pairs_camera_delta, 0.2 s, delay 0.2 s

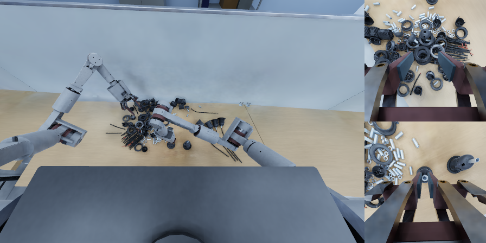R -73 117 699, 5 35 94, 94 31 -16, 12. L -292 -71 737, 34 65 68, -54 72 -43, 51. Base. Head 0 60. Camera 744, 1 -49 -87

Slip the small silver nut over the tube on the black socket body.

R: position x=-1 y=+2 z=+0 rotation rx=+7.4 ry=+2.3 rz=-1.5 grip=-1 | L: rotation rx=-0.1 ry=+0.0 rz=+0.0 grip=+1 | head pan=+0.0 tilt=-0.1
